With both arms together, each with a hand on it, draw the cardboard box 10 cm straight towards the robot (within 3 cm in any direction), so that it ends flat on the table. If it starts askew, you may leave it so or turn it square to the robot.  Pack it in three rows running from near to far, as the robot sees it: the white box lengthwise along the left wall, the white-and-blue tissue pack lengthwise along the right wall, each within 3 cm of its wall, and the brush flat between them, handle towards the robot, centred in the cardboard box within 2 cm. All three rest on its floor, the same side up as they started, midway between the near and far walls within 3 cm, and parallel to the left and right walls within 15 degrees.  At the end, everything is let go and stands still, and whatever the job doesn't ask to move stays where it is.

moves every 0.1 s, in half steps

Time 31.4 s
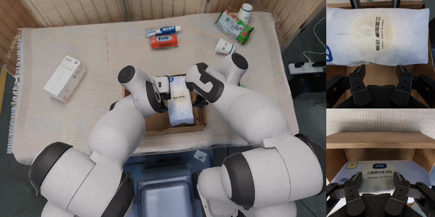C572 R529760350463593495511499401060e555627262 L500762345539592503508500400060e457631255

R464562478495500508500 L568508501498500489500
R464548481497500507500 L569498503499500491500
R462570479495498508500 L569520503500500493500
R463560476496498505500 L569512500
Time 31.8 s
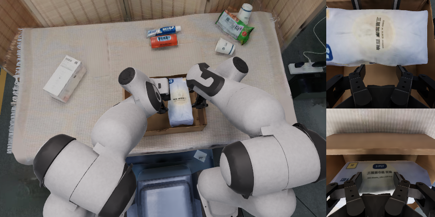C572 R529766350460591496511500401060e555628268 L500767345539592503509500400060e459632259

R461566477494498506500 L568520501499500496500
R461568477494498506500 L569526503499502498500
R472552483495500503500 L557518506
R483536485 L544512505499500498500
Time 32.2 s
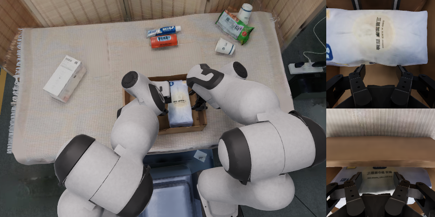C572 R529773350458591496510500401060e555629274 L500773345537593503509500400060e467635259

R492522488496498498500 L528504506499498498500
R503512491 L512504504500498500500
R511508491499498496500 L499508503499496503500
R518506491 L489512502
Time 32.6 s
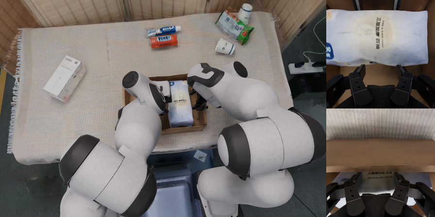C572 R530774350458591496510500401060e555629276 L500773345537593504510500401060e469636259

R517506489 L490512499
R514506488 L490512499
R515488486 L492512498
R515472486 L492512498
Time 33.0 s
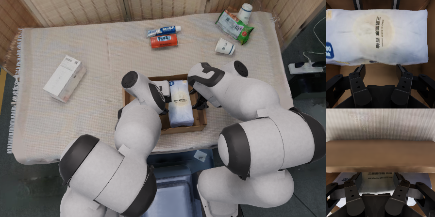C572 R530773351458591496511501401060e555629276 L500773345538593504511500401060e469636259

R516442485 L492512498
R518416484 L492512498
R518420481 L492512498
R537420480 L504510499
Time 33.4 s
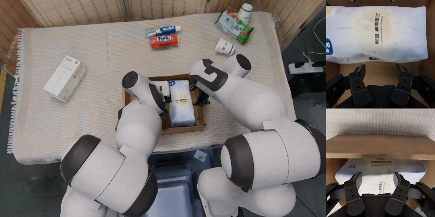C572 R530764352458591495513501401060e556628268 L500774345537593504511500401060e470637259

R559428481 L516508502
R570444478498504494500 L520504506
R576454481497504495500 L524502508
R569464481497504495500 L522500507
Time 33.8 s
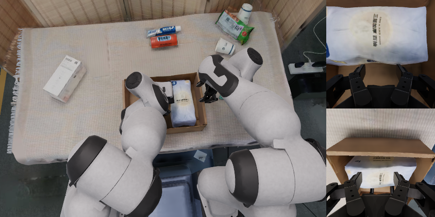C572 R537754353458591496513502401060e557627260 L502775345536593504509500400060e472638258

R562472481497504495500 L522500507
R555478481497504495500 L519500507
R547484481497504495500 L516498506498494501500
R540488481497502495500 L512498507498494501500
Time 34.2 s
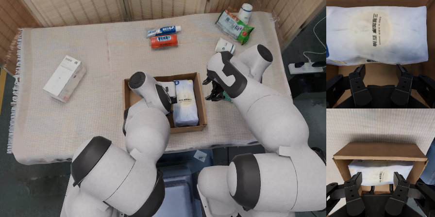C572 R543750353458591497512502401060e558627257 L505775345536593504508501400060e474639258

R532496479495502496500 L513498506498494501500
R525500479495502496500 L516498506498494501500
R521504477497502495500 L519498507498494501500e519510492
R519506478497502495500 L522498507498494501500e521512491
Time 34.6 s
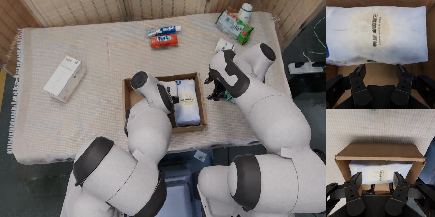C572 R544749353458591496512502401060e558627256 L507775346537593503508500400060e475639257

R519506478497502495500 L522498507499494503500
R519506478497502495500 L516498506499494503500
R516506480497502495500 L510498505499494503500
R510506482 L507498503499494503500
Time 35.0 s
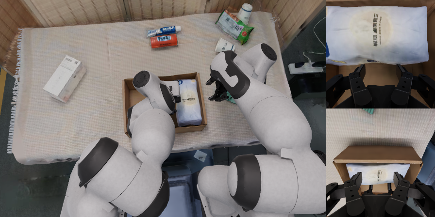C572 R546749352459591495512500401060e558627256 L509775346537593503508500400060e477640257

R505504485 L504498502499494503500
R499502491 L503496501499494503500
L503496501499494503500
L503496501
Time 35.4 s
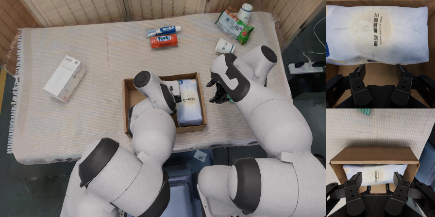C572 R547749350460591495511499401060e558627254 L509775346536593503510500400060e477641257

hold
R499502503 L497496502
R499502503 L495498503
R499502503 L495498503
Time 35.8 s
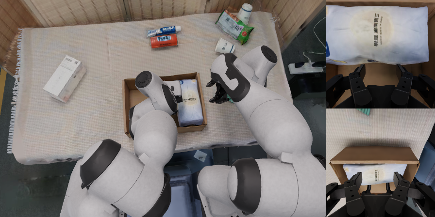C572 R547749350460591495511500401060e558627254 L510775346536593504511500401060e478641256

R499502503 L495498503
R499502503 L495498503
R501502504 L496500501
R501502504
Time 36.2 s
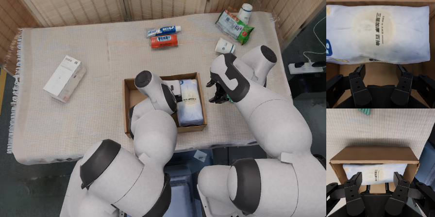C572 R546749350460592495512500401060e558627254 L509774347535593504511500401060e478641256

R502502503
R502502503
R502502503
R502502503
R502502503
R502502503
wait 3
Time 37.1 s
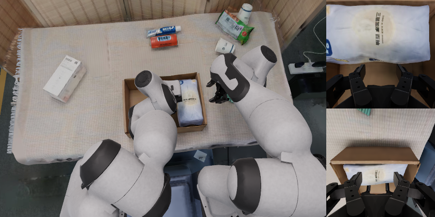C572 R547750350460592495511500401060e558627254 L509775347535594504511500401060e478641256

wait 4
L493476497
L486450497
L472408497
L470388494
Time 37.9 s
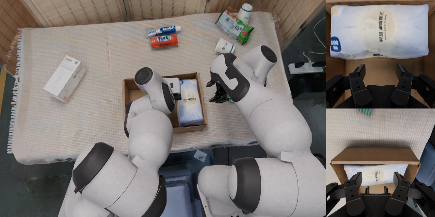C572 R547749351460592495511500401060e558627254 L506768349530595506510503401060e473638254

L474400486496496491500
L460432483492492491500e418462473
L441460486490488495500e468484469
L423470495489486502500
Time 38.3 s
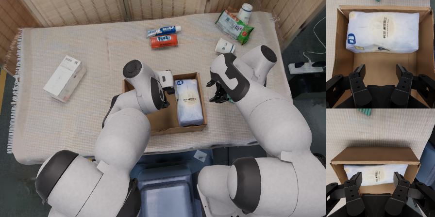C572 R547750351460592495511500401060e558627255 L499756349533594506515501401060e461632250

L440476499492488505500
L435482507495486510500
L428490511496484512500
L415494513495482515500
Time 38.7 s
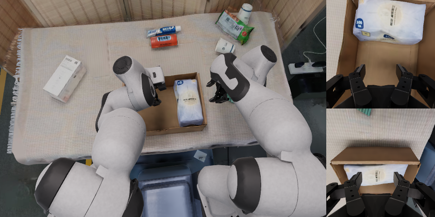C572 R547750351460592495511500401060e558627255 L489754351529595506522499403060e462632248

L428496511495486510500
L421498514495484510500e513506501
L416498517495482510500
L406498521493478512500
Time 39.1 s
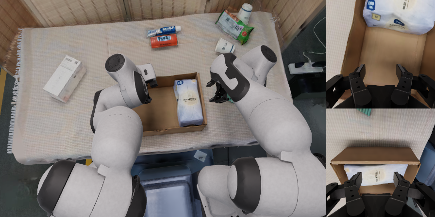C572 R547750351460592495511500401060e558627255 L477755353523597507531500405060e463632248

L424498516494484509500
L423498517494482509500
L421498518495482510500
L412498519496480512500
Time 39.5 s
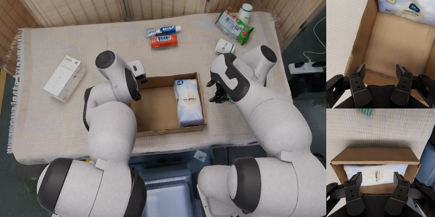C572 R547750351460592495511500401060e558627255 L465755356518598508540500408060e463632251

L430498517497484509500
L429498520497482509525
L424498523498482511525
L413498528499480513522
